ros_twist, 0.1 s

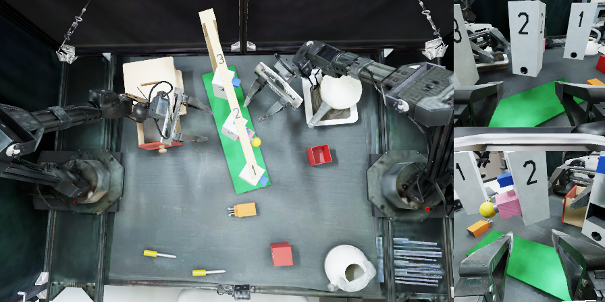R 191 -30 139, -71 70 -8, 70 71 -5, 47. L 155 95 141, -20 -96 -17, -98 21 0, 64. Camera 3 2 851, 11 5 -99, 1 -100 -5

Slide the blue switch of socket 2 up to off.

right_twist: {linear: {x: 0.012, y: -0.019, z: 0.033}, angular: {x: 0.06, y: -0.02, z: -0.70}}
right_gripper: {position: 0.046}
left_twist: {linear: {x: 0.000, y: 0.000, z: 0.000}, angular: {x: 0.00, y: 0.00, z: 0.00}}
left_gripper: {position: 0.065}
